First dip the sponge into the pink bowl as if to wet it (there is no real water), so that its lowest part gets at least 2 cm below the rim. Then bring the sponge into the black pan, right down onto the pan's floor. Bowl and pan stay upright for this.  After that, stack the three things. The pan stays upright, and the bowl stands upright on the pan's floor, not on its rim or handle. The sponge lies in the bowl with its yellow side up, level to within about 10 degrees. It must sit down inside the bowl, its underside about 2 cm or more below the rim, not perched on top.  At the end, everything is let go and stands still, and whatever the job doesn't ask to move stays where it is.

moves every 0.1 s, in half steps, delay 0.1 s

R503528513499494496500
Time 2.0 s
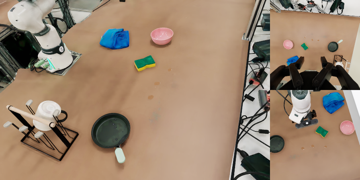C548 R486575421498600499467499406063e380519473

R506554523500490490500
R508578535500484487500
R499564534501486489500
R496564539502486486500
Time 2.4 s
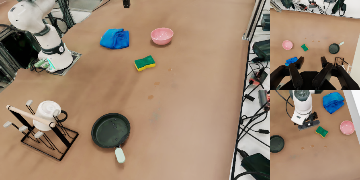C548 R488583423500600498470499405063e378519474

R495566542502484483500
R498574548502482480500
R494558541503486485500
R493562542503486485500
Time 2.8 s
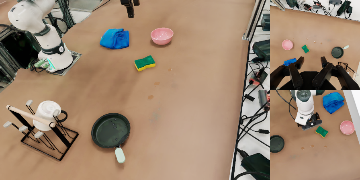C548 R490595428507600499478501403063e373518476

R495564542502484483500
R498574545502482480500
R496556539500486484500
R496560539500486484500
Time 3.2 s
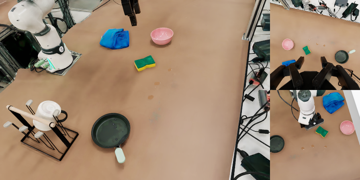C548 R490605433512599500484502401063e371518477

R500562541502484483500
R501572546502482480500
R498554535503486485500
R498556535500486484500
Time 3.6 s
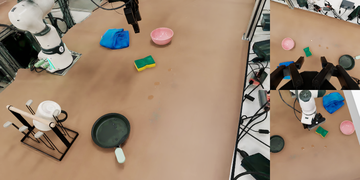C548 R491617438519598502492503400063e369518478

R499558537502484483500
R503568542501482482500
R499554534500486484500
R501558533500486484500
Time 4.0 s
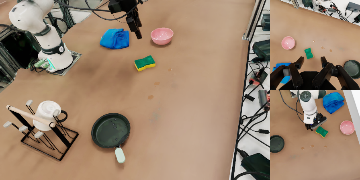C548 R492626443525597503498504400063e369518478

R505564532502484483500
R508576535502482483500
R506560523500486487500
R507564525500486487500
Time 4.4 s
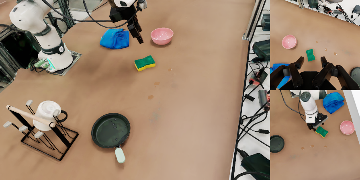C548 R493636449531595506506505400063e371518478

R511568527500486484500
R512578531499484483500
R508562519497486487500
R508568517496486488500
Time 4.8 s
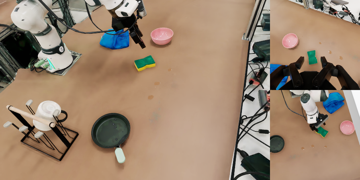C548 R494646454537592510513505401063e377519477

R510570515497484487500
R512580518497484484500
R510564510496486488500
R517562502496488488500
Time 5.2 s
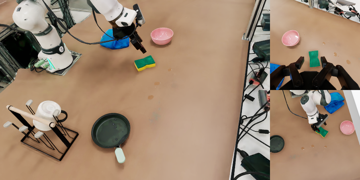C548 R493659459543589514521505402063e386521477

R524556498496488488500
R526554497494488487500
R524542498495490491500
R524536498497492493500
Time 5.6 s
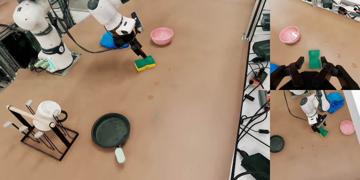C548 R493667460546588515526503404063e394523477

R523528497498494491500
R523524497500494490500
R520522497501494492500
R520516497501494492500
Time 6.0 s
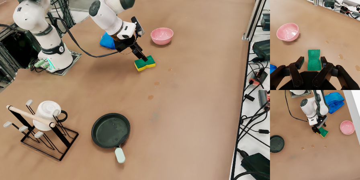C548 R493672460547587515529501404063e399525477

R522514495501496492500
R522514495501496492500
R519514495501496492500
R519512495501496494500
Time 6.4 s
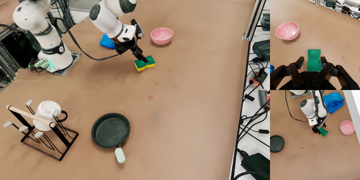C548 R493675461548586516531500405063e402526477

R518506493501498494500
R519502492
R518498493501498494500
R518496493501498494500
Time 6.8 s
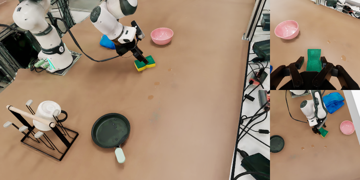C548 R494676460548586516531500405063e403527476

R518496493502500493500
R516496495
R515496493
R515496493
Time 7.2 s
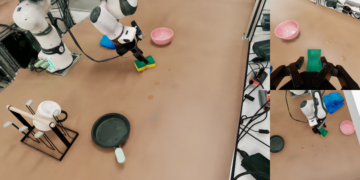C548 R494676461549586516531500405063e403527476

R515496493
R515496493
R515496493
R514496492
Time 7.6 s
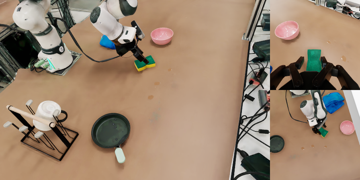C548 R494676461549585517531500405063e403527476

R511498494
R506500498
hold
hold
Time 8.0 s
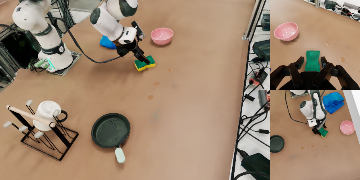C548 R496676460551585517531500405063e404528476

R501506502
R501510502
R501518502
R500522500
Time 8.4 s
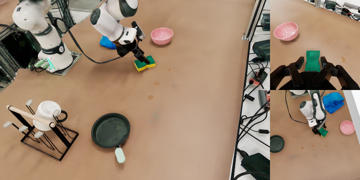C548 R496676460551584517531500405063e404528476

R502526499
R502528499
R503522497
R502520499
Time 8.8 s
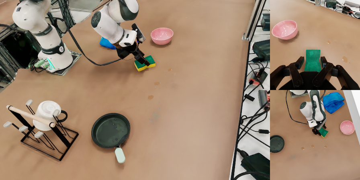C548 R495680460551584517531500405063e407529475

R502518499
R502518499
R502518499
R502520499
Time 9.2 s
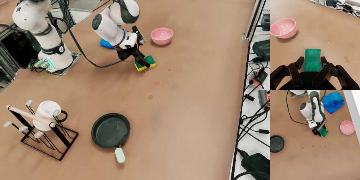C548 R496682460551584517531500405063e409531475

R500516500
R500510500
R500506500
hold
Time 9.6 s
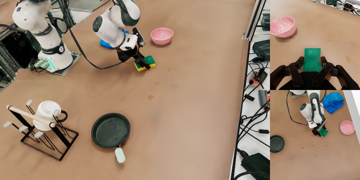C548 R496685460551584517531500405063e411532475

hold
R500500500498500501460
R498500501498500501460
R498500501498498501460
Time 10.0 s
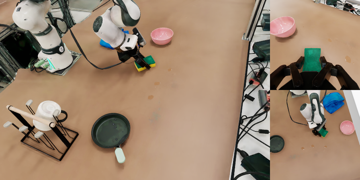C548 R496685460551584517531500405057e411532475

R498500501498498501460
R498502501500500503460
R498502501500500503460
R497476503498498507460
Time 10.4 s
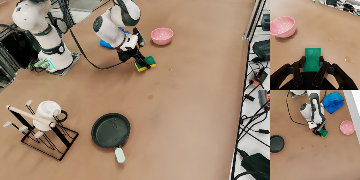C548 R496685459551584517532500405048e411532475

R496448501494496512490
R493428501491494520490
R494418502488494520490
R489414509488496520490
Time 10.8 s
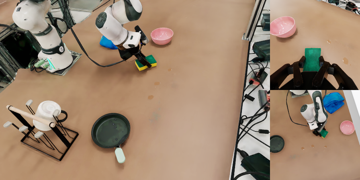C548 R498679458544588517536500407048e408530475

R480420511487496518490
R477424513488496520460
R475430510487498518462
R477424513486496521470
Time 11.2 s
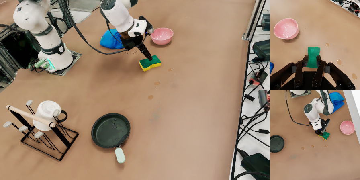C548 R499669458534593512540498408022e401526477

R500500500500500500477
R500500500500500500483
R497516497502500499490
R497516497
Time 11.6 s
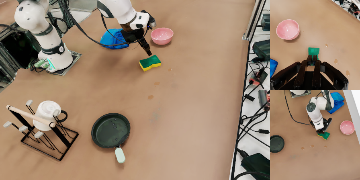C548 R499666458531594511541497409001e397524477

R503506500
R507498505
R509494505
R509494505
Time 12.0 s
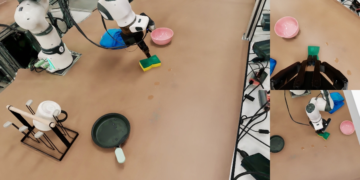C548 R497668457530595511541498409000e398525477

R509498505492502512514
R509500505487502528510
R508504507483504542518
R509506508479506548511
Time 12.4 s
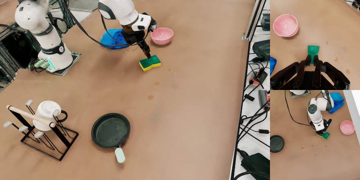C548 R497668457523597509542498409010e399525477

R511508504478508549518
R513512500476508550511
R513512494473508550520
R517514492473508550513
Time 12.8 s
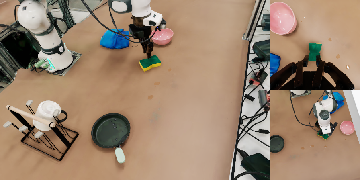C548 R496669459495600500541502409032e407529481

R517514489472506551518
R517512489469506551511
R518512488469506551520
R520510487467504552513
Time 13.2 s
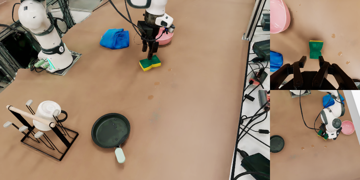C548 R496671460472596493539504408049e417536485

R522514485472504538512
R524516486476502524508
R522518485478502515500
R514510486482502509500
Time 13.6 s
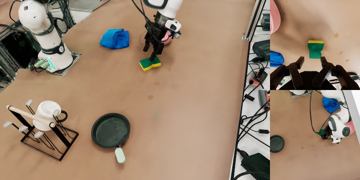C548 R497675460454588486538504407063e428548489

R511498488485502507500
R510492490487502503500
R510488490488502502500
R507486489488502502500
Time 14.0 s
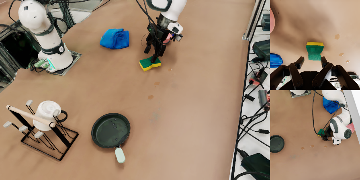C548 R497676459452586484538504407063e430551489

R505486491488502502500
R505488491488502502500
R505490491488502502500
R504490489488502502500
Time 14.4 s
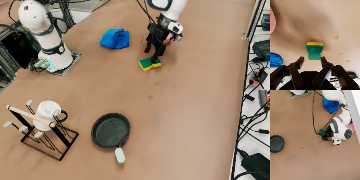C548 R498676459452586484537504407063e430551489

R504490489487502500500
R505490491487502500500
R505490491487502500500
R505490491487502500500
R505490491488502502500
R505490491488502502500
R506492495490502500500
R505494496492502499500
R503494497493502501500
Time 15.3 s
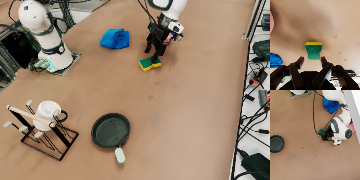C548 R498675459452586483537502407063e431551489

R503496497493502501500
R503496497493502501500
R503496497493502501500
R503494497493502501500
R503494497493502501500
R503494500
R503496500
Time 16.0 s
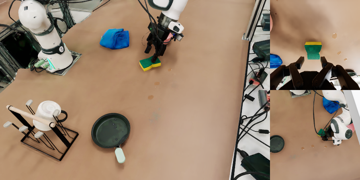C548 R498675458451586482536501407063e431552489

hold
hold
hold
hold
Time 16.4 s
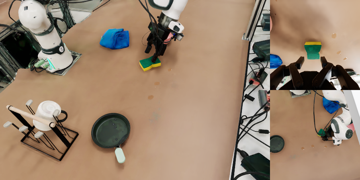C548 R498675458451585481536500407063e431552489

hold
hold
hold
hold
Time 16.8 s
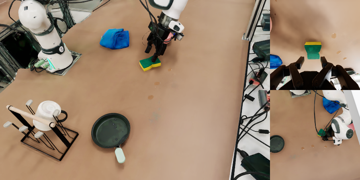C548 R498674458451585480536499407063e431552490

hold
R493502498
R488504494501502502500
R489508496
R491512495
R492518496
R495524497
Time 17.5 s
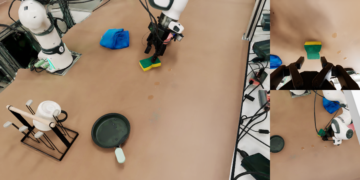C548 R497675458450584480536499407063e431553490

R496530498
R499534498
R503528500
R507528499503502495500
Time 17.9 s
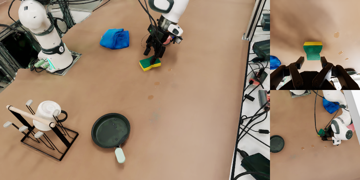C548 R496678458448583480536499407063e432554490

R510528500505502493500
R511528501505502493500
R511530501505502493500
R511530504505502493500
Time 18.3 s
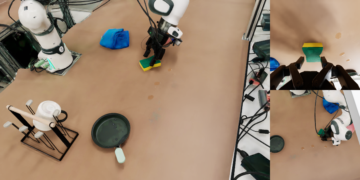C548 R496681457448583479536499407063e433555490

R511526504505502493500
R512520503505502493500
R512516503505502493500
R514512504505502493500
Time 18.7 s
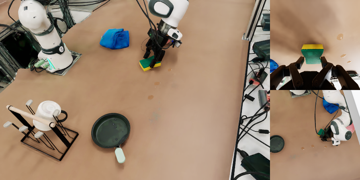C548 R495683457448583479536499407063e434556490

R514512504505502493500
R512512506505502493500
R511512504505502493500
R511512504505502493500
R511512504505502493500
R511512504505502493500
R511512504505502493500
R508510504505502493500
R503506503505504496500
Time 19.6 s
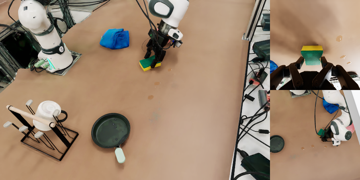C548 R497684457450584480536499407063e434556489

R500504503
R498502504
R497502505
R498502507
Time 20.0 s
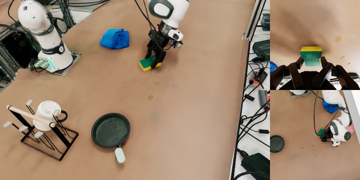C548 R497684457450585481535500406063e434557489

R498502507
R498502504
R498500504
R498500504
R498500504
R498500504
R498502504502500499460
R498502504502500499460
R497500503502500499460
R497500503500500500460
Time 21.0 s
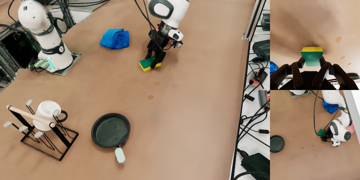C548 R497684457450585481535500406048e434557489

R496500501500500500460
R496500501500500500460
R496500501500500500460
R496500501
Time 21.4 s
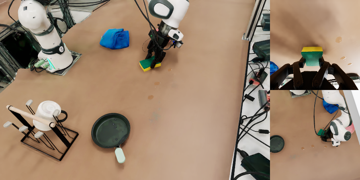C548 R497685457450585481535500406048e434556489

R496500501
R496500501
R496500501
R496500501
R496500501
R496500501
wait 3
R497470503503498495490
R498442501507496489490
R500404503514490479490
R498374501521484468490
R495360504523480461490
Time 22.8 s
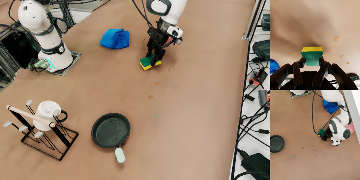C548 R499679458456588483536501407048e429550488

R489356509526480459490
R496376537526478459490
R508398561524478460490
R520436582522480467490
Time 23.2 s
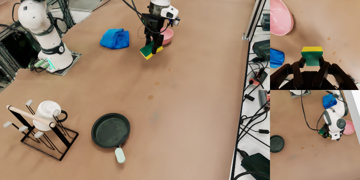C548 R502658461480598493545502411048e413533484

R527468591517484473490
R534488593514486479490
R539498590512486480490
R543498586511486481490
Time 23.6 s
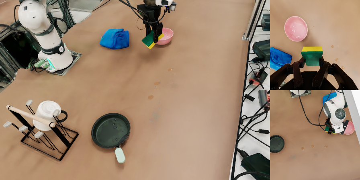C548 R505654474492600499550503413048e405528483

R546494583511486481490
R548490582511486481490
R549490584511488481490
R549492584511488481490
